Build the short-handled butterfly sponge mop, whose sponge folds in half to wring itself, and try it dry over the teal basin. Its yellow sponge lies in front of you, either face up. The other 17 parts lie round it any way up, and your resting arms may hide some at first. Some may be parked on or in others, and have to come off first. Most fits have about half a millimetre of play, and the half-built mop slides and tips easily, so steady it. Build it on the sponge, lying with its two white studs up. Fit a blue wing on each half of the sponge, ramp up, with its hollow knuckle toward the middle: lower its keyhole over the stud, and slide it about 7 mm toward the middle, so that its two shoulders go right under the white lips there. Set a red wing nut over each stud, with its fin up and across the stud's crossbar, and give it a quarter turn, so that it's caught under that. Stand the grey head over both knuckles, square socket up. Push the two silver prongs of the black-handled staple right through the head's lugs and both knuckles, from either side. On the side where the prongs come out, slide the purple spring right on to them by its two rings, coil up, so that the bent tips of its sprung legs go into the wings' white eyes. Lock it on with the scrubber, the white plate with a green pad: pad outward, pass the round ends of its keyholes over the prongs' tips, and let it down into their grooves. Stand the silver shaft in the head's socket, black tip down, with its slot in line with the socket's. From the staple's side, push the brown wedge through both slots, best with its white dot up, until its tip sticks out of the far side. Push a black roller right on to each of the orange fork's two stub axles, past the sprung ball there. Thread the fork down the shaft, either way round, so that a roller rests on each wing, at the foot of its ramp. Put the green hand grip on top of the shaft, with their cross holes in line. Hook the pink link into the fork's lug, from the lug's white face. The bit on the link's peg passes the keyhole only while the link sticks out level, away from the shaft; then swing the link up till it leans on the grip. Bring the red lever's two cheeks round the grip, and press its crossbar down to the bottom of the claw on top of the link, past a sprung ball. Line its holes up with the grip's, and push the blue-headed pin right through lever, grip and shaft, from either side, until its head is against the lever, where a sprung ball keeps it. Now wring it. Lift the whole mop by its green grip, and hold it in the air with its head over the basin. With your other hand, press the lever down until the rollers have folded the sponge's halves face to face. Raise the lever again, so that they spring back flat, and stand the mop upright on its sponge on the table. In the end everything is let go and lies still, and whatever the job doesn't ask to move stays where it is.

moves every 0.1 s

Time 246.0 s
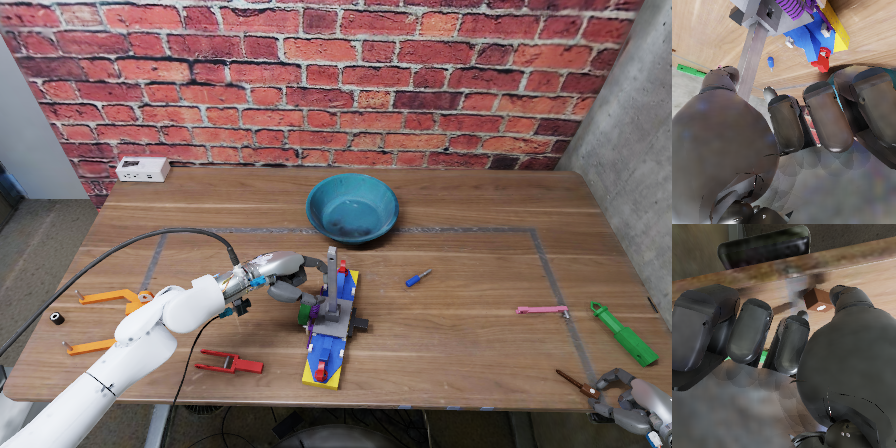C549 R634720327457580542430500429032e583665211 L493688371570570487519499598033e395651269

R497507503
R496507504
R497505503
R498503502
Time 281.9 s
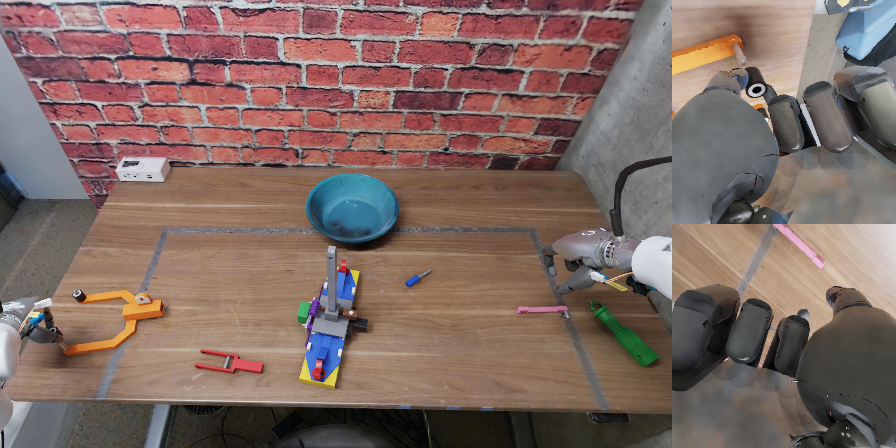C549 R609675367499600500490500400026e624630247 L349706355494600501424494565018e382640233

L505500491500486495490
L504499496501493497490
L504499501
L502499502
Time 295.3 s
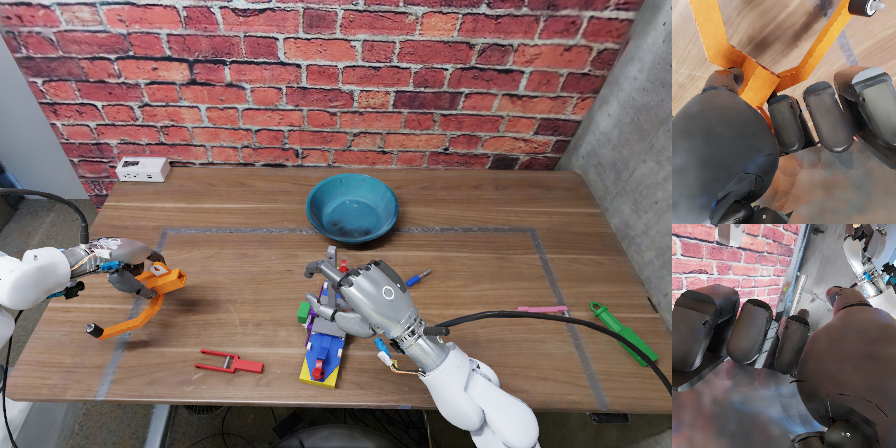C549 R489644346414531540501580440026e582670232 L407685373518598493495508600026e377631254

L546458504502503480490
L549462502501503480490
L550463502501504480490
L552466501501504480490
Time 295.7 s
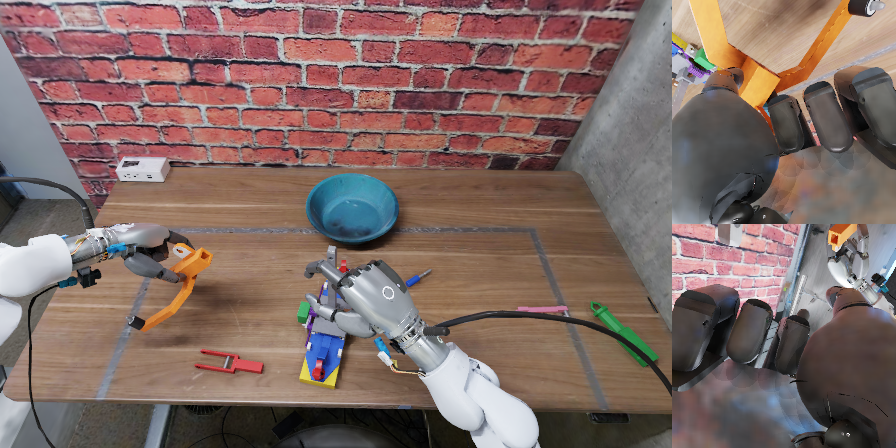C549 R489644346414531540501580440026e582670232 L427671373545589492501509600026e379635256

L553468501501504480490
L556470500500504480490
L557471500500504480490
L559472499501504480490
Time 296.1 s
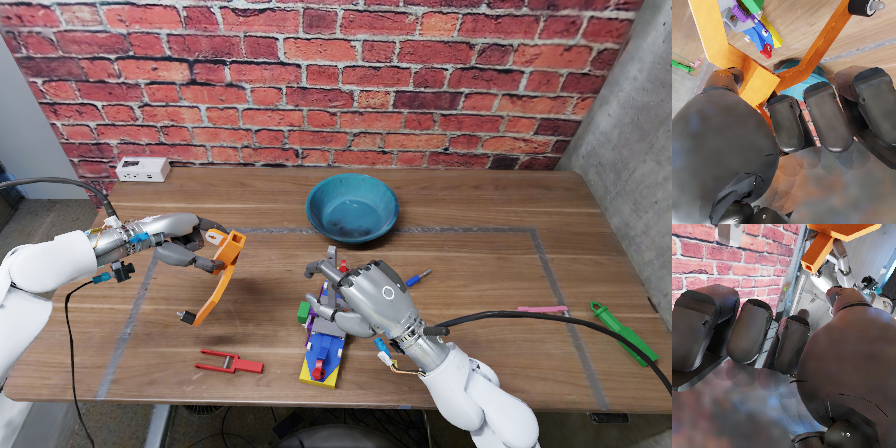C549 R489644346414531540501580440026e582670232 L448660372568572488509508599026e384642259

L559473499501504480490
L560475499500504480490
L561477499500504480490
L562479498500504480490
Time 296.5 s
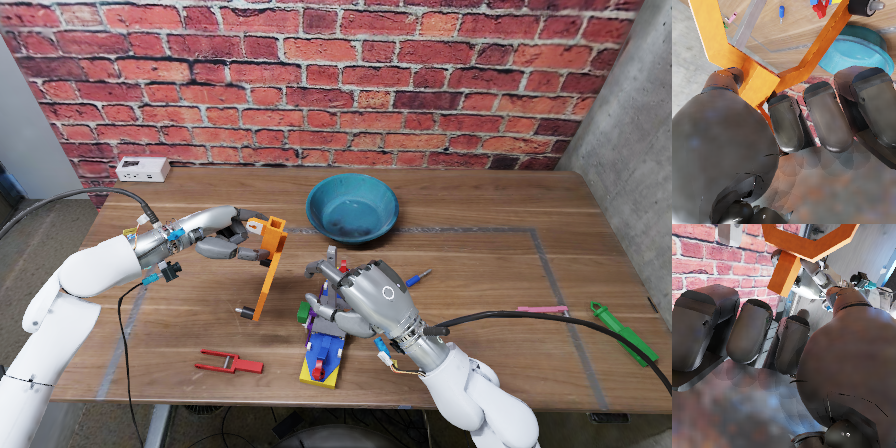C549 R489644346414531540501580440026e582670232 L468652372583554485514506599026e391650262

L563480498500504480490e525521511
L556483498501504483490e523518510
L549488497501504486490
L537492499500502489490
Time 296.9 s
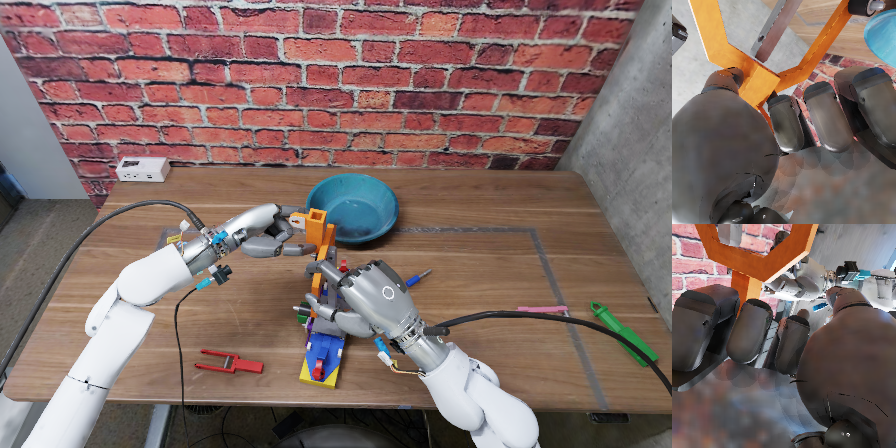C549 R489644346414531540501580440026e582670232 L491646370593531480520502598026e401658265

L529495499500502492490
L515496500500501496490
L506497501
L500497501
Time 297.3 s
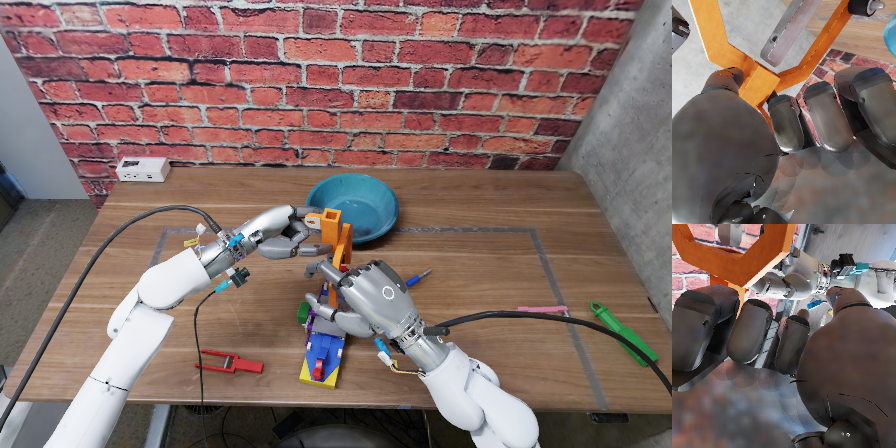C549 R489644346414531540501580440026e582670232 L497645370594526479521502598026e405661266

L500497501
L500498500
L500498500
L500498500
L500498500
L500498500
L500498500
L500498500
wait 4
L501500500501500500490
L501502499
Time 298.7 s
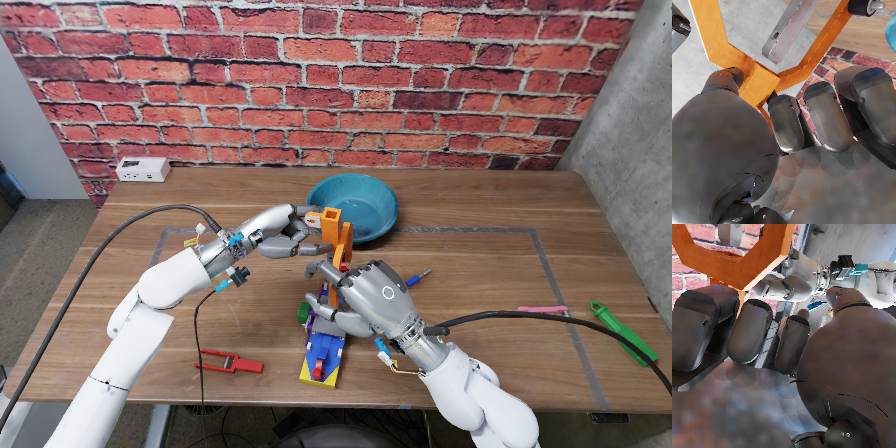C549 R489644346414531540501580440026e582670232 L497644370594526479521501598026e405661266

L501503499
L500506499
L500507499
L500507500
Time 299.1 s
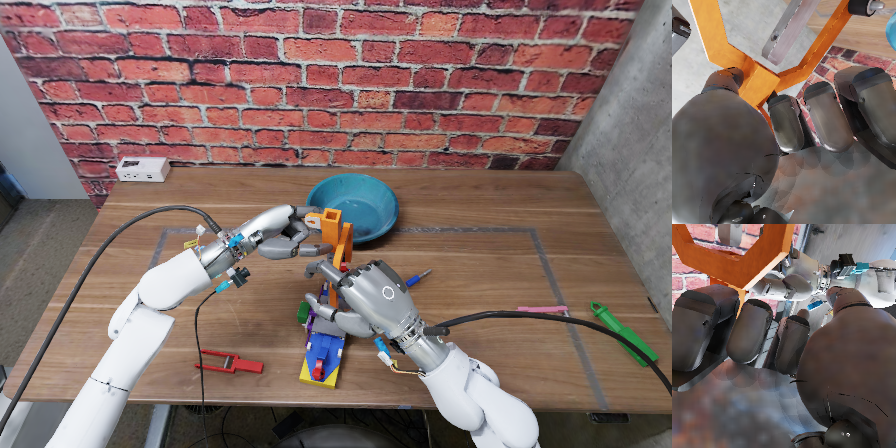C549 R489644346414531540501580440026e582670232 L497645370594526479521500598026e405661266

L501507500
L501507500500499501490
L500507499
L500506498
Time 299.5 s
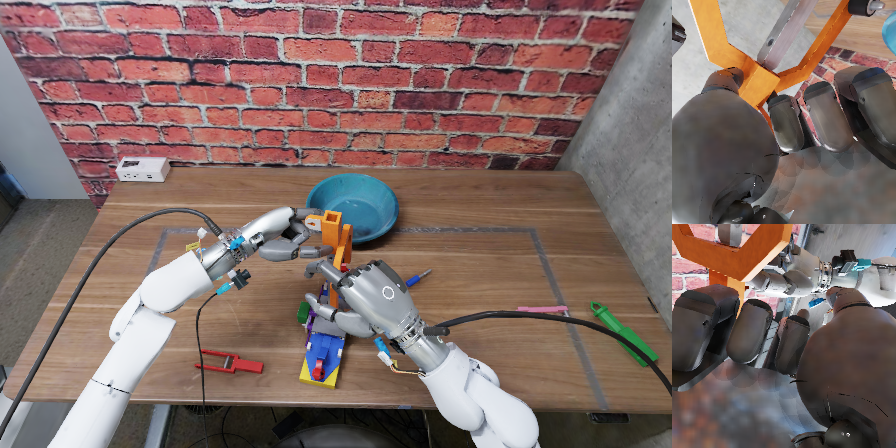C549 R489644346414531540501580440026e582670232 L497646370594527480520500598026e405661265

L500506499
L500507499
L500509500
L501511499
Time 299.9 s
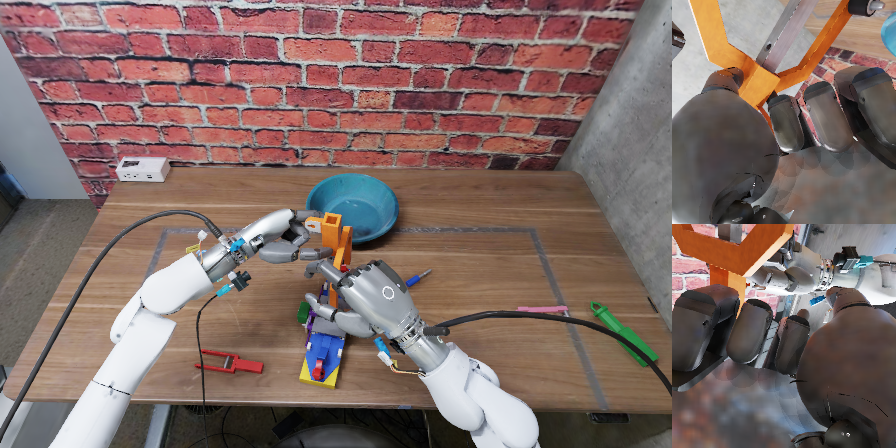C549 R489644346414531540501580440026e582670232 L497648370594527481520500598026e406661265

L501511499
L500511499
L500512500
L500512500
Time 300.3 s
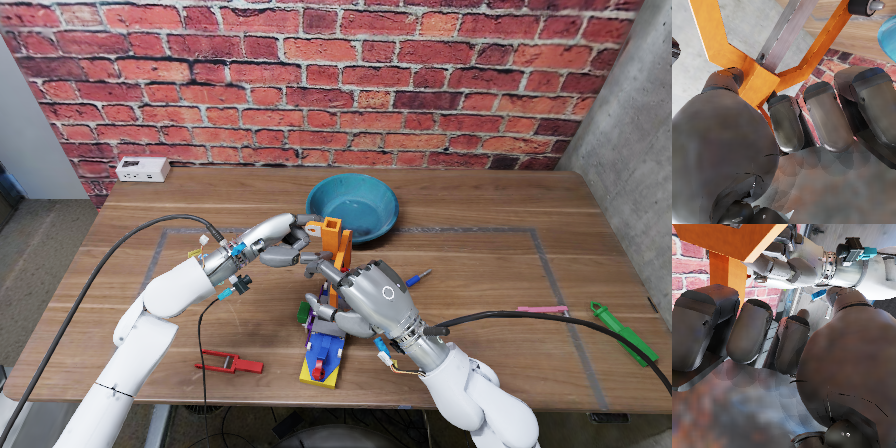C549 R489644346414531540501580440026e582670232 L497651370594527481520500598026e406662265

L501511499
L500511499
L500511499
L500512500
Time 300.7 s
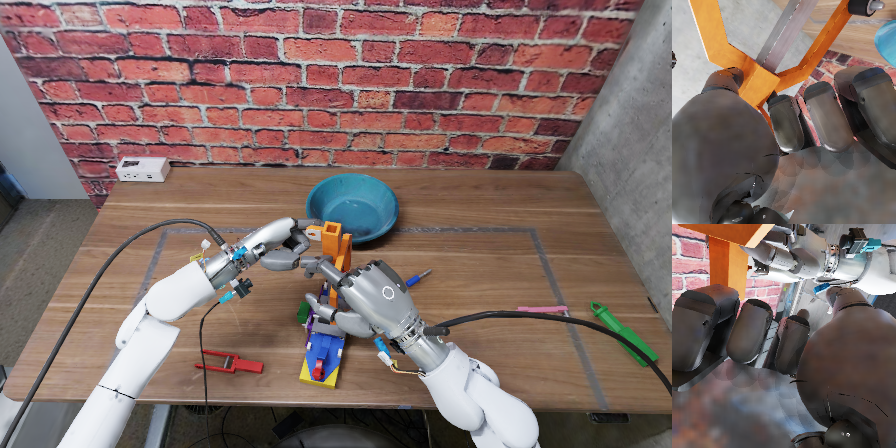C549 R489644346414531540501580440026e582670232 L497654370594527481520500598026e407662264

L501512499
L501512499
L500511499
L500511500
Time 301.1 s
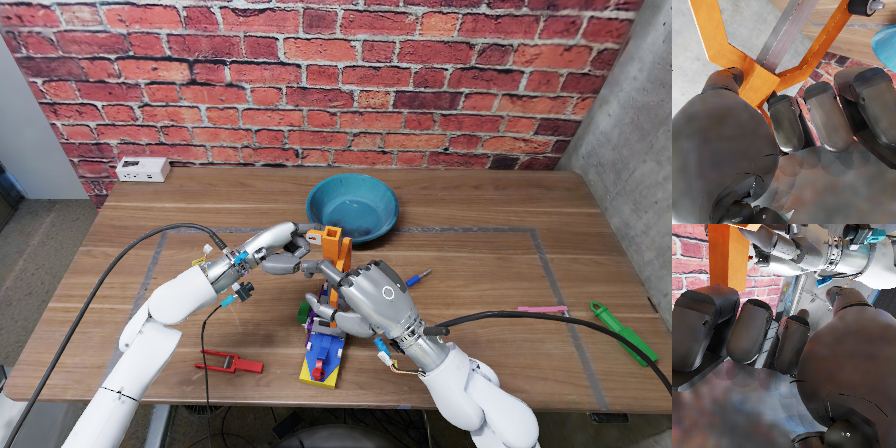C549 R489644346414531540501580440026e582670232 L497657370594527481520500598026e407663264

L500511499
L500511499
L500511499
L501513500
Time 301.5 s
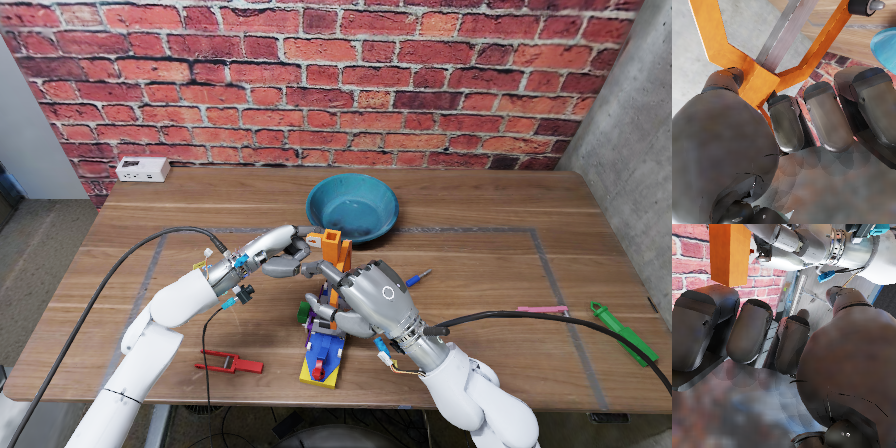C549 R489644346414531540501580440026e582670232 L497658370594526481521499598026e408663264

L501515500
L500500500500500500490
hold
hold
